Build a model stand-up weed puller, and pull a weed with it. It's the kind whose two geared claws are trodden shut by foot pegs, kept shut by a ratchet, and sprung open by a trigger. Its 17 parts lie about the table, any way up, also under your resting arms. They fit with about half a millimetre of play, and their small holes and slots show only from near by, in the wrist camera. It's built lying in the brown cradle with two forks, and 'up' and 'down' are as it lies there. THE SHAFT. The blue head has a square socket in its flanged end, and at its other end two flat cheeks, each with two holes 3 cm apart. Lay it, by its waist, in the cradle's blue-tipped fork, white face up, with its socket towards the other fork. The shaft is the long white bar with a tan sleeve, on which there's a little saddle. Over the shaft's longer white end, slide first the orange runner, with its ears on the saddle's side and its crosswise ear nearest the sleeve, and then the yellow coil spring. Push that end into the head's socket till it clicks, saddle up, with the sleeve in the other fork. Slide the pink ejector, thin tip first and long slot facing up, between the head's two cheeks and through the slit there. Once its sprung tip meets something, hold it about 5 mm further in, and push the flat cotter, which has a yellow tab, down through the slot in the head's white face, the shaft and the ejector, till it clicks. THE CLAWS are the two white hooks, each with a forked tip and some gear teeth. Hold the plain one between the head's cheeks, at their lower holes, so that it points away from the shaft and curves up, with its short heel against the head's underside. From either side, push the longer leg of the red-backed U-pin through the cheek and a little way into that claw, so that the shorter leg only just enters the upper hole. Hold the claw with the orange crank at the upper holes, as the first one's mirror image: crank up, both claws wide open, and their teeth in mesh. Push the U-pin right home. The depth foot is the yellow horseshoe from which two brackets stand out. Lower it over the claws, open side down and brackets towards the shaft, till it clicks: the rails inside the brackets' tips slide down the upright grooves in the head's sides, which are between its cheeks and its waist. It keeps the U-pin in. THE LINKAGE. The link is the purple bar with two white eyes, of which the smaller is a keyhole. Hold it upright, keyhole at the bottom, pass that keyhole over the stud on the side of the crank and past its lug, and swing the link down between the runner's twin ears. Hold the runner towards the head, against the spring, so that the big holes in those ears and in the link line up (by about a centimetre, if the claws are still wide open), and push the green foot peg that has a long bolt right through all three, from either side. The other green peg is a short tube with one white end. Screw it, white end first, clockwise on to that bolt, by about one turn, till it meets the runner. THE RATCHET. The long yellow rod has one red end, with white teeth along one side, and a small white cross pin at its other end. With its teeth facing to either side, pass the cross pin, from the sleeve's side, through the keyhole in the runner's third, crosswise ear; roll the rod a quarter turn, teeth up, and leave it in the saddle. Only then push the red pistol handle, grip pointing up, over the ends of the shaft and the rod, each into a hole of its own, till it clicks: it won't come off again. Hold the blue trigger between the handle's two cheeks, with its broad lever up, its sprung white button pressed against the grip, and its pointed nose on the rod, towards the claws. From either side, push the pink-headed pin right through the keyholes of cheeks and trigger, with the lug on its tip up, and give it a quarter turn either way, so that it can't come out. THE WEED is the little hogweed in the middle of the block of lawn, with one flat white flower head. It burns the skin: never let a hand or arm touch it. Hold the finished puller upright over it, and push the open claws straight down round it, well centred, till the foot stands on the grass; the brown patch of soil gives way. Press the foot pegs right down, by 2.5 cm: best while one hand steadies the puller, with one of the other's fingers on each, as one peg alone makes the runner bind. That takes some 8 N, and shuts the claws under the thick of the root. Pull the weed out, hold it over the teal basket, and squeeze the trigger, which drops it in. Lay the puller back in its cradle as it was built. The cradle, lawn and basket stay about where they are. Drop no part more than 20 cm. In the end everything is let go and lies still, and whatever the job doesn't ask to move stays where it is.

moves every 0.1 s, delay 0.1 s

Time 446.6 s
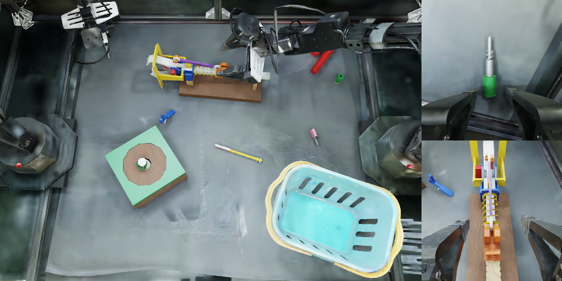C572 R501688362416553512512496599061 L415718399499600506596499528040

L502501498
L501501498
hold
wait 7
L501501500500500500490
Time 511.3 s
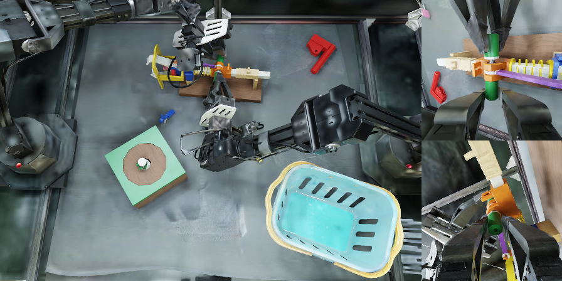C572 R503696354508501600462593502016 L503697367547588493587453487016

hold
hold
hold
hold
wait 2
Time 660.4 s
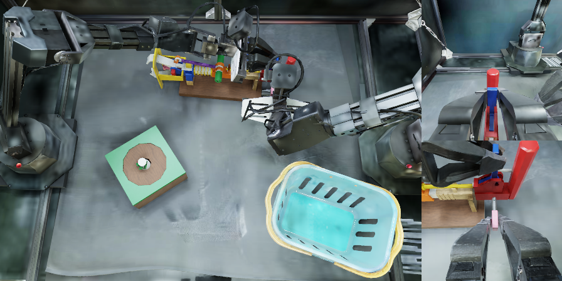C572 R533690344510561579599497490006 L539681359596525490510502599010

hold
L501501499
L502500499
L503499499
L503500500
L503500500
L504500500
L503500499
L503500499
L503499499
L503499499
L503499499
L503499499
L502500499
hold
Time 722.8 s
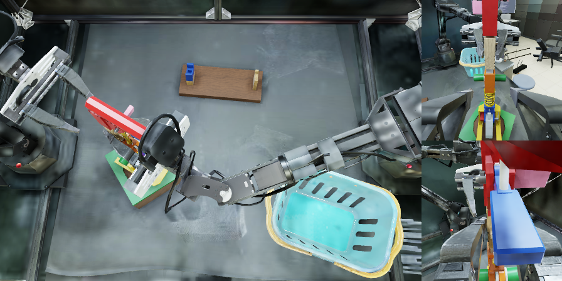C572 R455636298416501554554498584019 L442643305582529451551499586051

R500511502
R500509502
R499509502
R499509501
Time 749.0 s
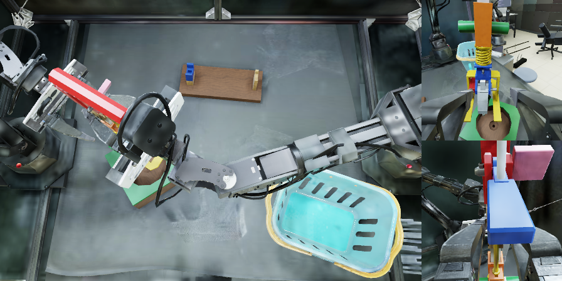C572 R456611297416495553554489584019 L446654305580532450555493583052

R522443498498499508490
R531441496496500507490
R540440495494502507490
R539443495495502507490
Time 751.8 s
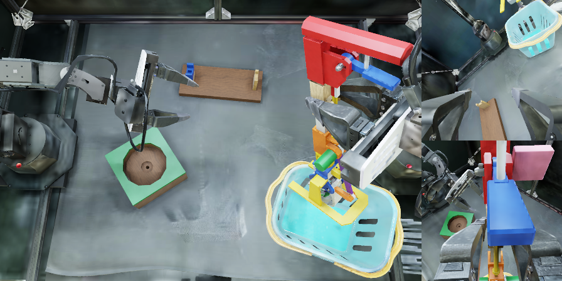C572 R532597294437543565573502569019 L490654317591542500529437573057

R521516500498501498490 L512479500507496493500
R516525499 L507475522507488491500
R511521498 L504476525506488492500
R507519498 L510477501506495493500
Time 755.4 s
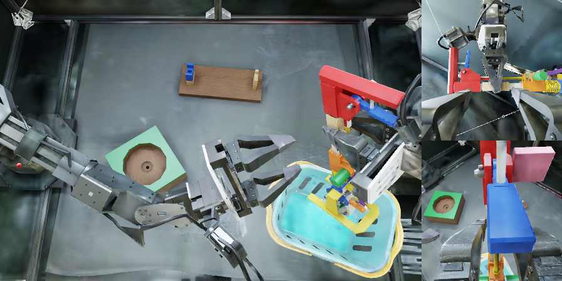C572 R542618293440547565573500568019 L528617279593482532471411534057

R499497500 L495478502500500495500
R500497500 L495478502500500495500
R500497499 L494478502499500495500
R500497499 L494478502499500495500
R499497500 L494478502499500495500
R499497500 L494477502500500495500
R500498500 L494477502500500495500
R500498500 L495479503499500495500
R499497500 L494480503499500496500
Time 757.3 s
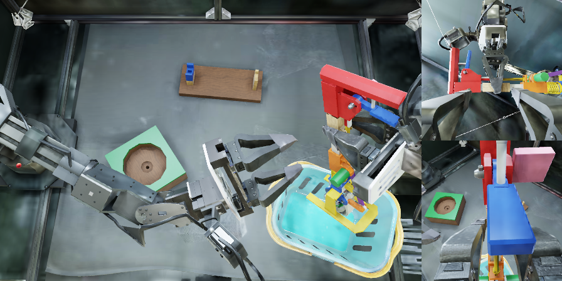C572 R542618293439547564573501568019 L528616278593481532471411534057

L495482503499500496500
L495482503499500496500
L494481503499500496500
L494481503499500496500
R499505500 L497474506498498497500
R498510500 L500467508497496498500
R496515500 L501462509496495499500
R496518500 L503464509496494500500
R496519502 L504466509496494500500
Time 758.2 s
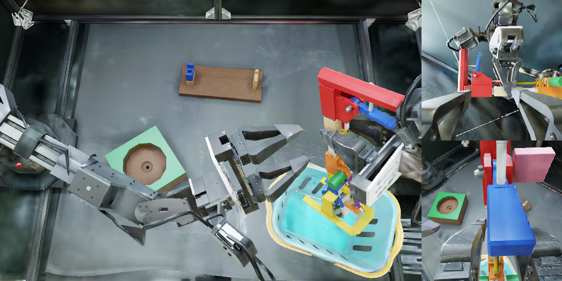C572 R541619293438546563573503569019 L530609280592484536471411534057

R496518502 L503466509496494500500
R498515502 L500473508496496499500
R498515501 L501477508497498498500
R498514502 L503480509498498498500
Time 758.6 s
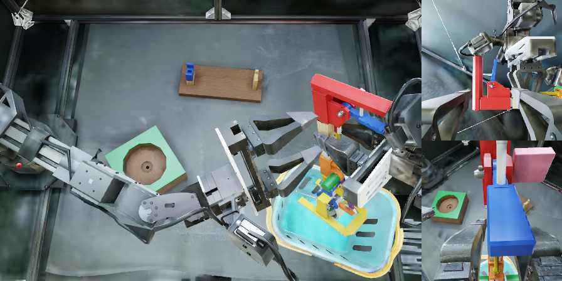C572 R540623293438546563572503569019 L532603282590488542472411536057

R498514503 L504480509499498498500
R498512502 L502481507499499497500
R499510502 L501482506499500497500
R500508502 L501484506499500497500
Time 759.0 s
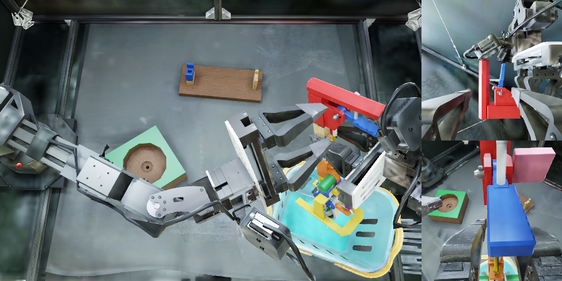C572 R539625293438546563572503569019 L535601284589489544472411536057

R500507503 L502484506500500497500
R500507503 L503484507500499497500
R501507502 L501484506500500497500
R501507502 L499484506500500497500
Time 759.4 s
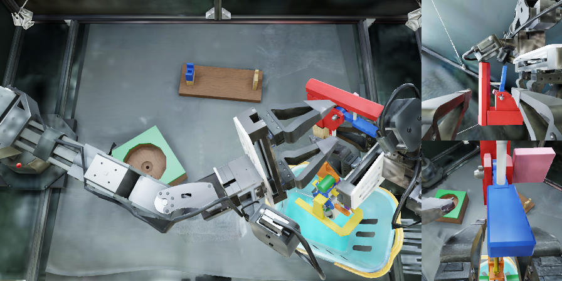C572 R539625293438546563572503569019 L537601285589489544472411536057

R501506502 L497484504500500497500
R501506502 L495484504500500496500
R501506502 L495485503500500496500
R501506502 L494485503500500497500
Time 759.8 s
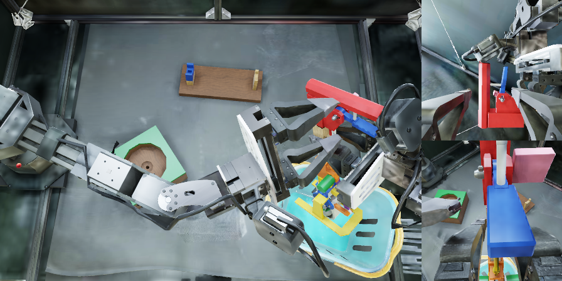C572 R539625293438546563572503569019 L538601285589489544471411536057

R501506502 L495485503
R501506502 L495486503
R501506502 L495485503500500497500
R500505502 L494484503500500496500
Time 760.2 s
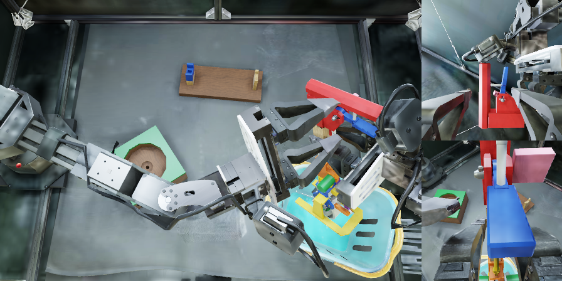C572 R539626293438546563573503569019 L538601285589489544472411536057

R500503502 L494484504500499496500
R500502501 L494485503500500497500
L495485503499500497500
L495485503499500497500
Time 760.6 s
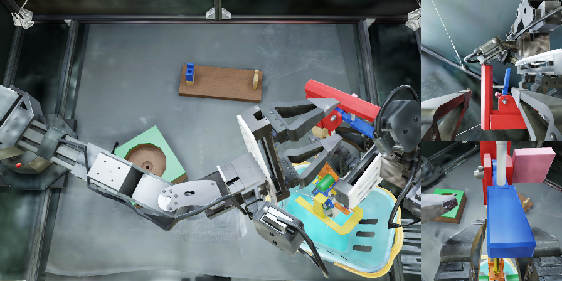C572 R539627293439547564573502568019 L538601285589489544471411536057

L494485503500500497500
L495485503500500497500
L494485503500500497500
L495485503500500497500
L494485503500500497500
L495485503500500497500
L494485503500500497500
L494485503500500497500
L494485503500500497500
L494485503500500497500
L494485503500500497500
L495486503500500497500
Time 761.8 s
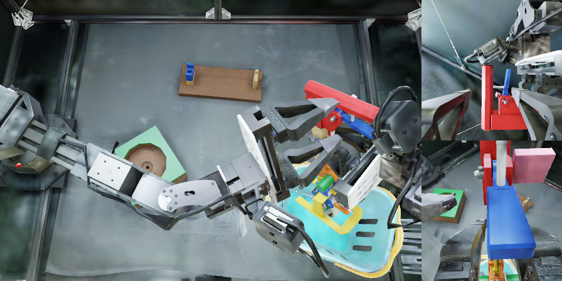C572 R539627293439547564573501568019 L538601285589489543472411536057

L495486503500499497500
L496489503
L496491503
L497492502
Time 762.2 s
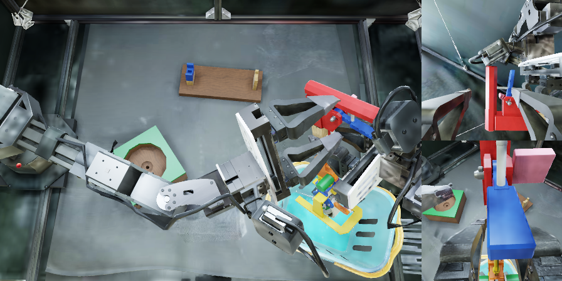C572 R539627293439547564573501568019 L538599285589488544470411536057

L497492502
L499494503
L502497503
L503498502
L506500503
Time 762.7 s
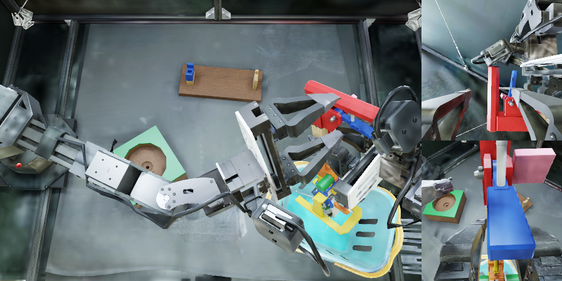C572 R539627293439547564573501568019 L538598286589487544470412536057

L508503502500500501500
L508503501
L508502502
L509502503
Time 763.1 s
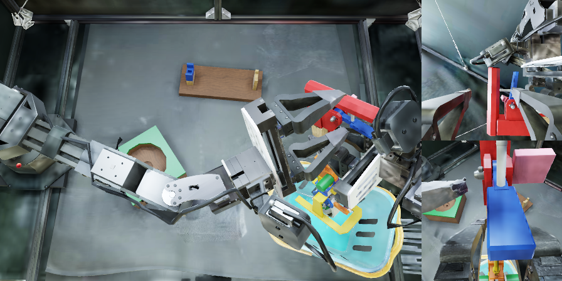C572 R539627293439547564573501568019 L540598287589487544470412536057

L508501503
L509500503
L509500503
L508500503
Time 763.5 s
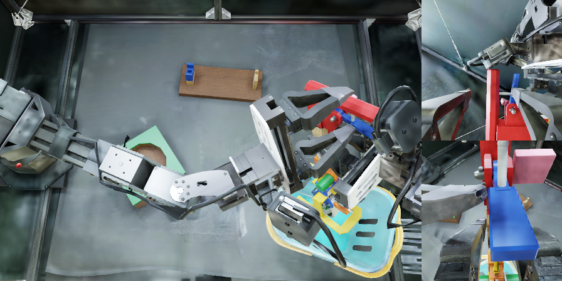C572 R539627293439547564573501568019 L542598287589488544470412536057

L508501506
L509501509
L509501510
L509500512
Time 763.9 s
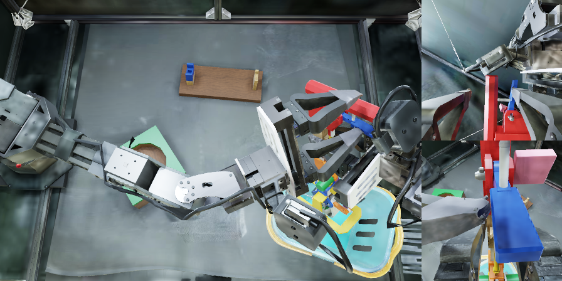C572 R539627293439547564573502568019 L544598286590487542470412537057

L510501515
L500500500500500500500
L500500500
L500500502
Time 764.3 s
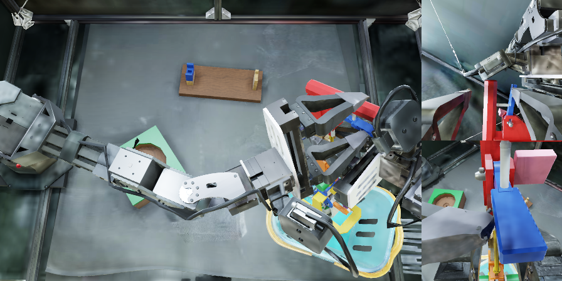C572 R539627293439547564573502568019 L545597285590487541471412537057

hold
L500499502
L498502501500500500505
L495503501500499500505
L494506503
L493505504500499501500
L492502503
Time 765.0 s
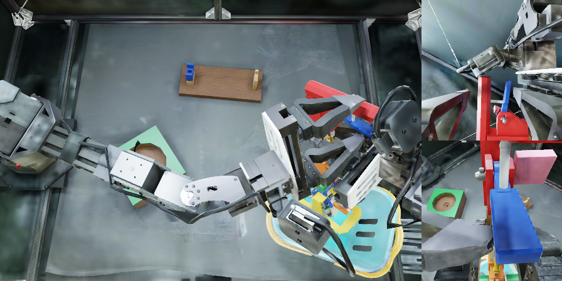C572 R539627293439547564573502568019 L545600285590488542472411536061

L492501503500499501500
L493501503
L493501503
L494500502
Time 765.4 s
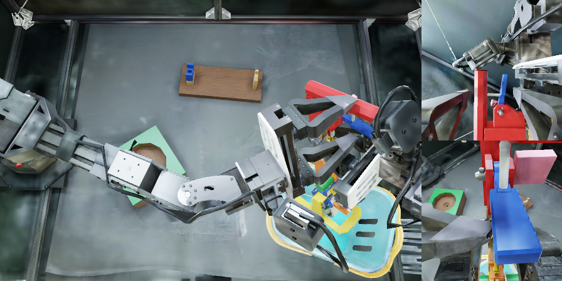C572 R539627293439547564573502568019 L544602286590490543473411535061

L495497501
L496497501
L496496501
L497497501
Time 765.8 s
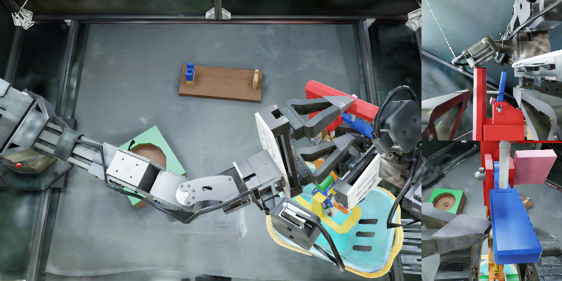C572 R539627293439547564573501568019 L543603286590490543473411535061

L496496501
L496496501
L496496501
L497496500
L497496500
L497497500
L497497500
L497497500
L498498500
L498497500
L498497500
L498497500
L498497500
L498497500
L498497500
L498498500
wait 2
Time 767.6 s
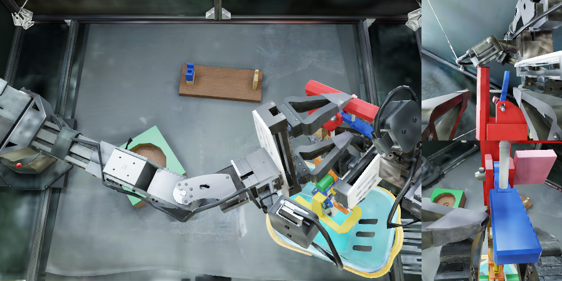C572 R539627293439547564573501568019 L543602287590489543472411536061

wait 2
L503500500
L505499501
L506500502
L509501503
L511503504
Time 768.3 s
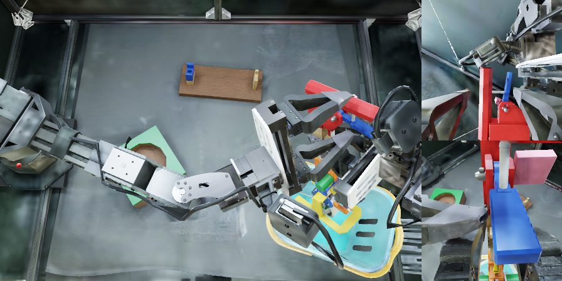C572 R539627293439547564573501568019 L543601287590489543472411536061

L511505504
L511505504
L512505504
L511505504
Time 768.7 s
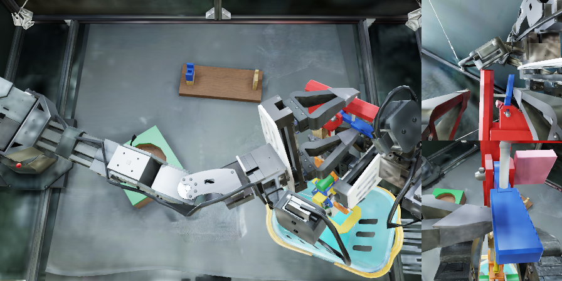C572 R539627293439547564573501568019 L544600288590489543472411536061

L511505504
L512504504501499501500
L511504503
L508505503
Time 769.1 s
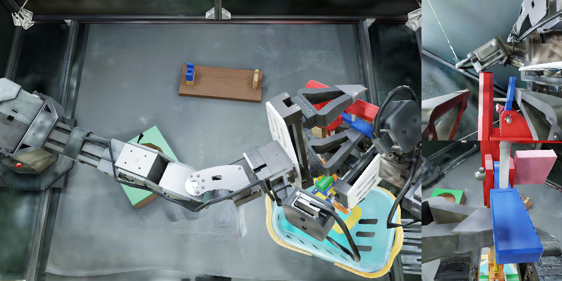C572 R539627293439547564573501568019 L547600289590489543472411536061

L506505502
L506505501
L506505501
L505505501
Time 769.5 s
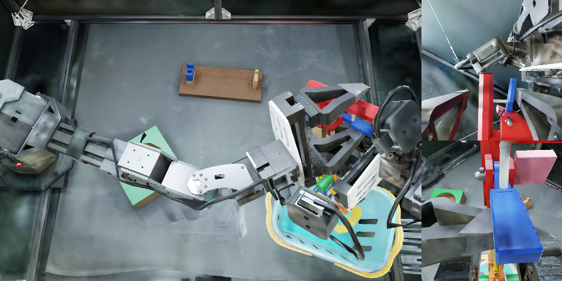C572 R539627293439547564573501568019 L547600289589489543472411536061

L505505501
L505505501
L505505501
L505505501
L505505501
L505505501
L505505501
L504504501
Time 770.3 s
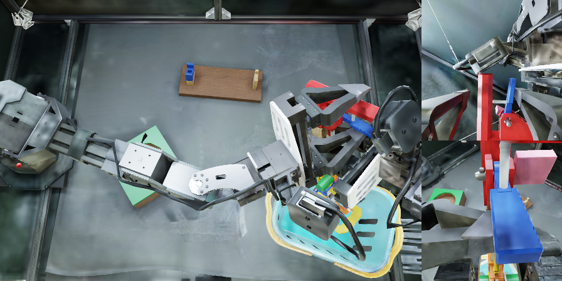C572 R539627293439547564573501568019 L548600289589489543472411536061

L503503502
hold
hold
hold
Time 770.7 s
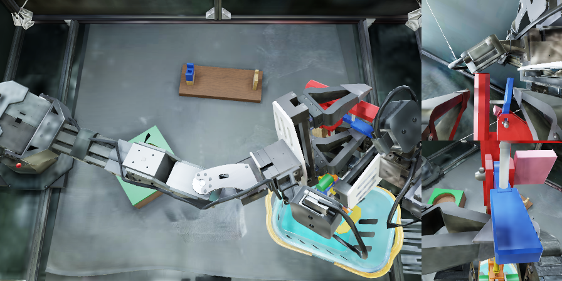C572 R539627293439547564573501568019 L548601289589489544472411535061

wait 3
L499499500500500500462
L499499500500500500461
L499498500500500500475
L500501500499500500490
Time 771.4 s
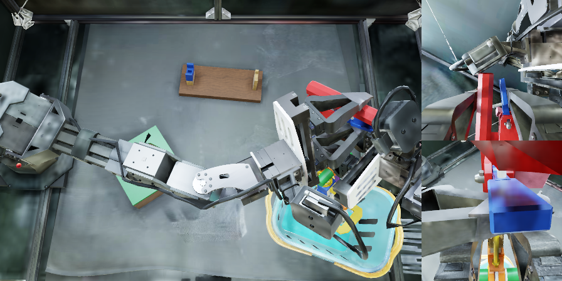C572 R539627293439547564573501568019 L549601289589489543472411535034

L499500500499500500490
L499499500500500500490
hold
hold
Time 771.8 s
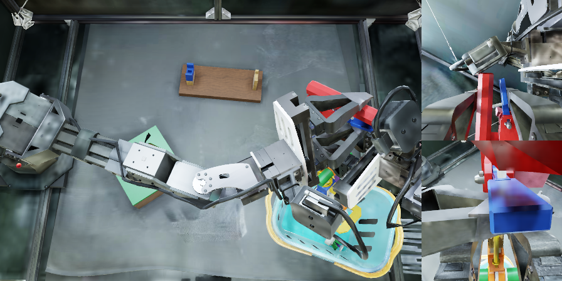C572 R539627293439547564573501568019 L549601289589489543472411535034

hold
hold
hold
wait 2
L500500500500500500528
